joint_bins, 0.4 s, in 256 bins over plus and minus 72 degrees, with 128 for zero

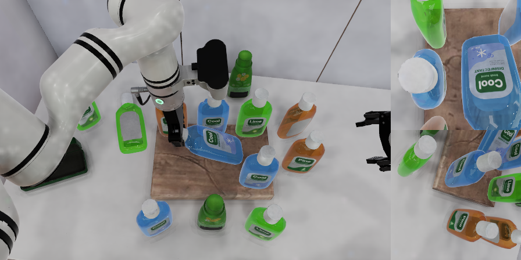R joints 37 71 -85 -121 -108 -106 124, 351 -227 285, 40 16 -90, 85 30 43, 57. L joints -74 -100 103 45 120 94 -127, 415 99 164, 0 -10 -99, -100 -2 0, 30. Camera 102 55 764, 48 2 -88, 4 -100 0

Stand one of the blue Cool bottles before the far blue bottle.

128 128 128 128 128 128 128 228 127 130 127 129 127 131 127 82
